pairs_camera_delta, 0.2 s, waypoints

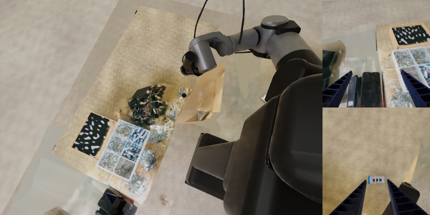R 167 -186 829, 4 -3 100, 100 -6 -4, 45. L -221 356 523, -69 -21 69, 49 -84 24, 103. Camera 761, -1 -29 -96

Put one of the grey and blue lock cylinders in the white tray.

R: position x=+0 y=-2 z=+0 rotation rx=+0.3 ry=+0.2 rz=-0.2 grip=-23 | L: position x=+0 y=+0 z=-1 rotation rx=+0.0 ry=+0.1 rz=+0.0
